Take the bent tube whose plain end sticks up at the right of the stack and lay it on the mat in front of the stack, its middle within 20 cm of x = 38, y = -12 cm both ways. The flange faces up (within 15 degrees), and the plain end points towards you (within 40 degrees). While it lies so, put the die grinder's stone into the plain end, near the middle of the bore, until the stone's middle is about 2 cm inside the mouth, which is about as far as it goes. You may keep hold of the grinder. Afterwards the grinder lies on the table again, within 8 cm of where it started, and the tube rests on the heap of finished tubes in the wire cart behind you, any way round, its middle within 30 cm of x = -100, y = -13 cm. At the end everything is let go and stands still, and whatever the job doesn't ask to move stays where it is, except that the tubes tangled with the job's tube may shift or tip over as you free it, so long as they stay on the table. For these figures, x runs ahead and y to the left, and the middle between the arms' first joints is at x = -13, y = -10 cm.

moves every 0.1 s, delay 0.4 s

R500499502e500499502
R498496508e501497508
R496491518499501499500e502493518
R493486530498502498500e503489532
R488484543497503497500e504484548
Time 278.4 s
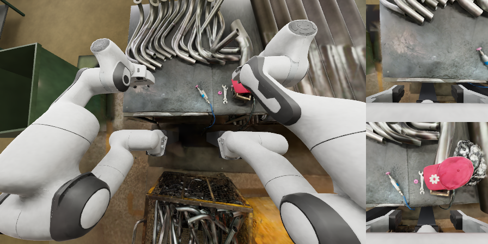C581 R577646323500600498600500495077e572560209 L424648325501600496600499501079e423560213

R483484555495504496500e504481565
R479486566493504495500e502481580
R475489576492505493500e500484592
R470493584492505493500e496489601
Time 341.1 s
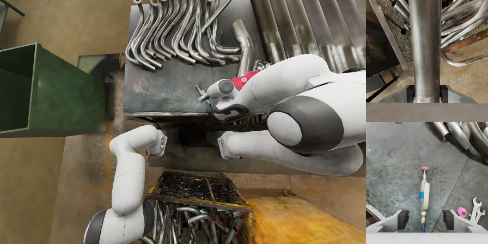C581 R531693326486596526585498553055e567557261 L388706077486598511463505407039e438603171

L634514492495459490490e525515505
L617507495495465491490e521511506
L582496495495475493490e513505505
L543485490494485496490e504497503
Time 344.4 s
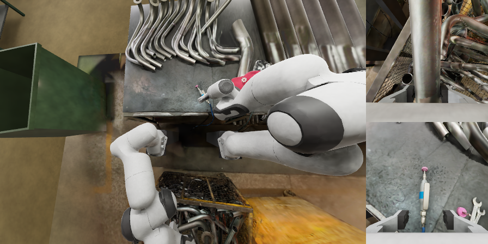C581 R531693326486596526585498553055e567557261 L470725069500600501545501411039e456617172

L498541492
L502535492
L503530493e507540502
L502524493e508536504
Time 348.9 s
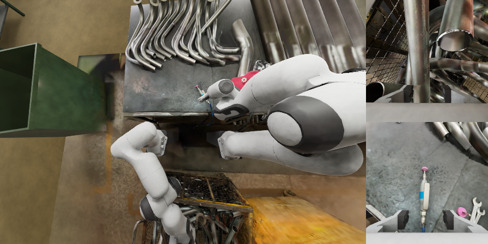C581 R531693326486596526585498553055e567556261 L468749065500600498547498412047e460643172

L493461521505500501500
L492484521505500501500
L491505520504499502500
L491517518504499503500
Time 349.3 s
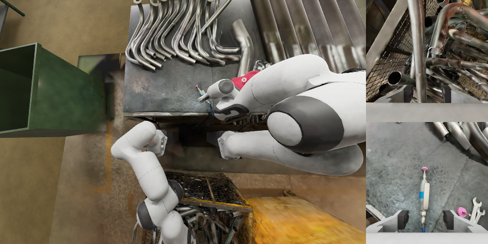C581 R531693326486596526585498553055e567556261 L469730063501600496546496411047e463630173

L492519516504499504500
L494517514503499503500
L496514510502498503500
L497509505
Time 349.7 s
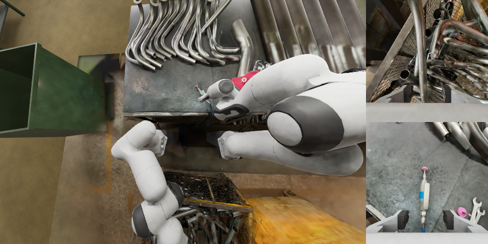C581 R531693326486596526585498553055e567556261 L469719065503600497545496411047e465620176

L498505501
L499501498
L500500497
L500500498
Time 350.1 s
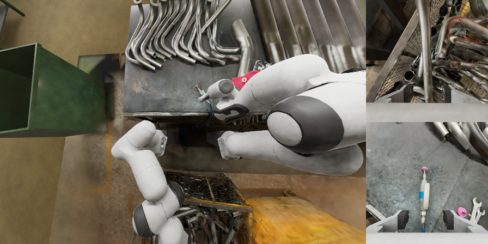C581 R531693326486596526585498553055e567556261 L467723069501600501546500411047e465620176

hold
hold
hold
hold
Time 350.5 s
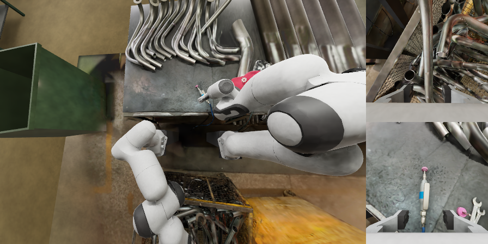C581 R531693326486596526585498553055e567556261 L467723069500600500547500412047e466620176

hold
hold
hold
hold
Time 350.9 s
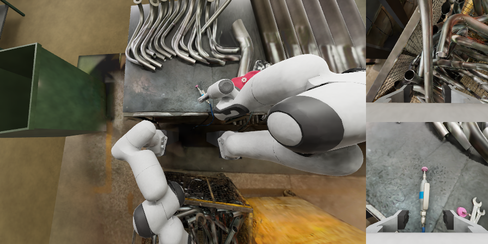C581 R531693326486596526585498553055e567556261 L467723069500600500547500412047e466620176

hold
hold
hold
hold
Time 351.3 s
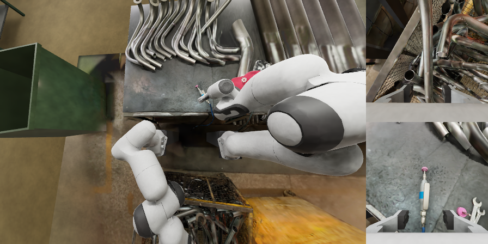C581 R531693326486596526585498553055e567556261 L467723069500600500547500412047e466620176

done
